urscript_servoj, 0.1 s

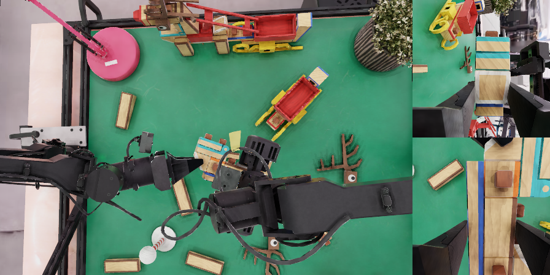R joints 9 113 103 -58 11 26, -39 4 174, 12 40 -91, 95 -32 -1, 47. L joints -9 75 23 35 -20 -88, -7 86 180, 19 -95 -26, -7 -27 96, 31. Camera 13 -20 822, 5 13 -99, 0 -99 -13
servoj([0.1593, 1.9767, 1.8001, -1.0071, 0.1869, 0.4501]) # right
rq_move(101) # right
servoj([-0.1618, 1.3018, 0.4030, 0.6176, -0.3516, -1.5371]) # left
rq_move(155) # left

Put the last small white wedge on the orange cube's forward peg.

servoj([0.1633, 1.9697, 1.7851, -1.0058, 0.1857, 0.4583]) # right
rq_move(149) # right
servoj([-0.1603, 1.2960, 0.4070, 0.6034, -0.3535, -1.5358]) # left
rq_move(201) # left
